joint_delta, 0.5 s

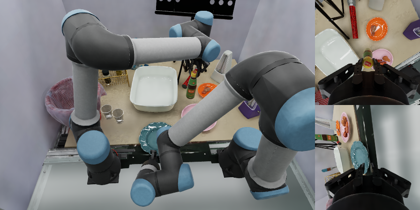R joints -85 -76 130 -129 -135 202, 8 74 64, 72 -14 -68, -67 13 -73, 22. L joints -242 -74 89 -104 -90 -23, 401 -154 229, 0 1 -100, -62 -78 0, 31. Camera -386 72 867, 67 -3 -75, -5 -100 -1

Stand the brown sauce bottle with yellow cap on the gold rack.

R500500500500500500499 L553444424625499417469
